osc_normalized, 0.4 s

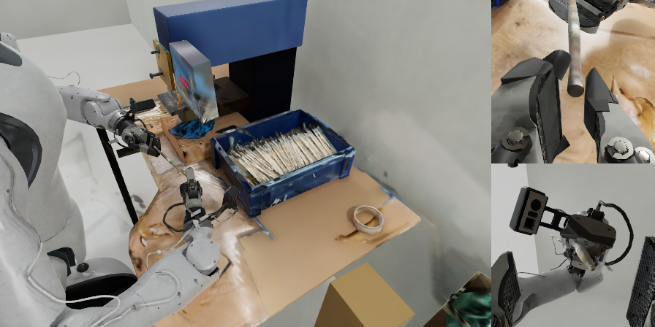R 367 -77 152, 25 94 24, -1 25 -97, 63. L 308 50 178, 41 -89 -20, -86 -45 26, 7. Camera 212 -709 751, 35 67 -66, 88 -47 0

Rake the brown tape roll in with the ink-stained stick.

[-0.012, 0.033, 0.007, 0.000, 0.000, 0.000, -0.06, 0.021, -0.044, -0.012, 0.000, 0.000, 0.000, 1.00]
